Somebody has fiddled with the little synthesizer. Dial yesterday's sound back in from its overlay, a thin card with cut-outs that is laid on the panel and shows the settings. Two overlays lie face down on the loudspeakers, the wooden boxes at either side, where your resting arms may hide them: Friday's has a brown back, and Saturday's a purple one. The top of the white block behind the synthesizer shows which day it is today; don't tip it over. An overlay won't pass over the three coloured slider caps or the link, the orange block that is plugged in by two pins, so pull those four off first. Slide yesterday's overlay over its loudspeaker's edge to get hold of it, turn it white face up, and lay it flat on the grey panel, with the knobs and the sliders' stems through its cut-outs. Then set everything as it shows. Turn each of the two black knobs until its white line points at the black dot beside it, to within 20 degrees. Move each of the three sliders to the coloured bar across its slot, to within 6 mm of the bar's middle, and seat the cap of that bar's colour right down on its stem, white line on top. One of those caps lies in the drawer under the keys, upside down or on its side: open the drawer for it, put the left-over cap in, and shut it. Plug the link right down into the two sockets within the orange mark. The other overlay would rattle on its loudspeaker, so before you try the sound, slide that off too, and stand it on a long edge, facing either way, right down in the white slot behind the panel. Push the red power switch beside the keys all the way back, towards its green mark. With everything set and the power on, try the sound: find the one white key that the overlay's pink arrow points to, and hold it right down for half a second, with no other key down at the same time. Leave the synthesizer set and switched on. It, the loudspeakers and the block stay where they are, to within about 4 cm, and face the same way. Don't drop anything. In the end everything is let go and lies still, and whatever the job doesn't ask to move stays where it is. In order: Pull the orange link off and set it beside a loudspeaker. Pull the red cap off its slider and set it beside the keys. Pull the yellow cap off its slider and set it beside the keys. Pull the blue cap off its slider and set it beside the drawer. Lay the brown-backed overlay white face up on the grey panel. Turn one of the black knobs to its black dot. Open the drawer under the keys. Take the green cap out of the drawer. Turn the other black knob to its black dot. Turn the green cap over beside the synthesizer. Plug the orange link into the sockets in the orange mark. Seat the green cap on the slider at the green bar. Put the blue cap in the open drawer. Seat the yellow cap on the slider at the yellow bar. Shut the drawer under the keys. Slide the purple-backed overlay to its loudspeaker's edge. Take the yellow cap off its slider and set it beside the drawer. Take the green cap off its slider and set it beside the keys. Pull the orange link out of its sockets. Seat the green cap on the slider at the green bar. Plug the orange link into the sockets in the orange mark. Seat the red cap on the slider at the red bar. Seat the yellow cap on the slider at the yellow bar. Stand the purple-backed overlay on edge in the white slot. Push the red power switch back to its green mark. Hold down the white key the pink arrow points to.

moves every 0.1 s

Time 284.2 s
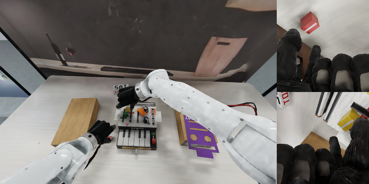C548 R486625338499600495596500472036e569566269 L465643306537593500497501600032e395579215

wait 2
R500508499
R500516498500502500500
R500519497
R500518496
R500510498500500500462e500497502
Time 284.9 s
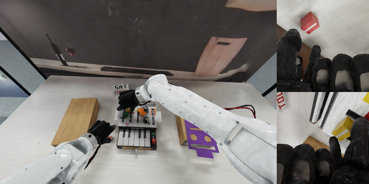C548 R486631338498600495595500470028e568568269 L465643306537593500497501600032e395579215

R500505498500500500462e501496503
R502501500500499499484
R501501500500499500483
R501501500500500500483
R501491500
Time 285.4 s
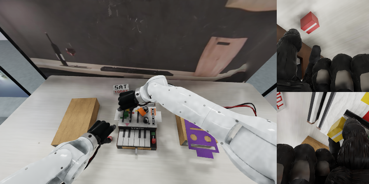C548 R486631337499600495596500471020e568566270 L465643306537593500497501600032e395579215

R500480500
R500474501
R500473502
R500483502e507490504
R500493502e504492504
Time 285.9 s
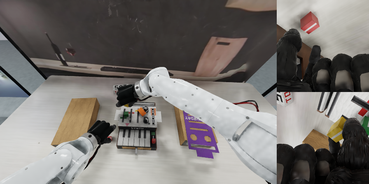C548 R486621337498600494596500470020e572564270 L465643306537593500497501600032e395579215

R502500501
hold
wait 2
R511491483500496500490
R522483466500493500490
R531490457500494500490
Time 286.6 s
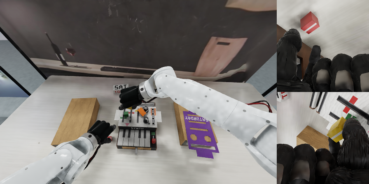C548 R491617329499600495597500477020e581562267 L465643306537593500497501600032e395579215

R531498453500495500490e550492476
R532502450500496500490e548488474 L502479503500500502500
R534502450500496499490 L504458505500500504500
R533502450499496499490 L508443511502501504500
R532503449499496500490 L508443511502501504500
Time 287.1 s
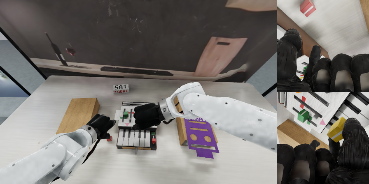C548 R508617305499600495599500484020e603558253 L466628306532595498497503600032e394578220

R531503449500496500490 L508443512503500504500
R532504449499497500490 L508444512503500505500
R529516454499497500490 L517451521502500511500
R527529458499497499490 L525458529502501516500
R518545467498497499490 L535475535502501519496
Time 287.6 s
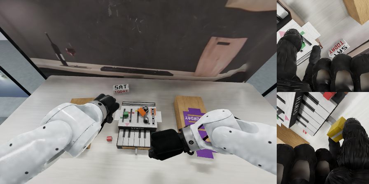C548 R521622285499600496599500489020e616552237 L470608313515599498496502600032e401578237

R512554478 L536489539503501522500
R509556484498499500490 L534512534501502521500
R507555484 L530526530501501519500
R504544489498499500490 L520541520500500515500
R502533492 L515547514500500510500
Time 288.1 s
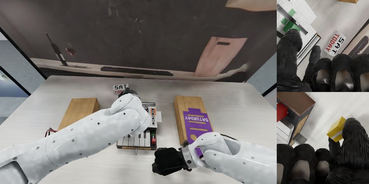C548 R526648278499600495600500492020e614559236 L485617330479598501496498600031e427579257

R500516497499500500524 L506531506499500505500
R499506497499500499524 L502511500e507505496
R499501499500499500516 Le503503497
R499501499 L502500500
hold
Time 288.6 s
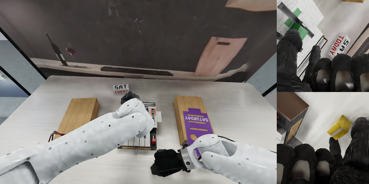C548 R526651277500600495600500492037e613560236 L485623331476597500496499600031e431581256

hold
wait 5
R499485499 L499507500500496500500
R499470499 L498514501500493500500
R501476503 L499518499500495500500
R502490505 L500517499
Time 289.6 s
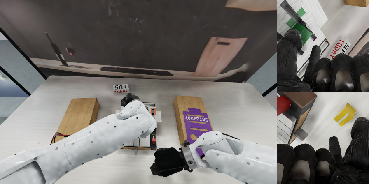C548 R525644277499600495600500493037e615557235 L485626332476597499490498599031e433582256

R501498502 L500511498499500500471
R501498502 L500504498499500500471
R501499502 L500501499500500500489
R501499502 L500501499500500500489
R500499502 L500501499500500500489
L500493499
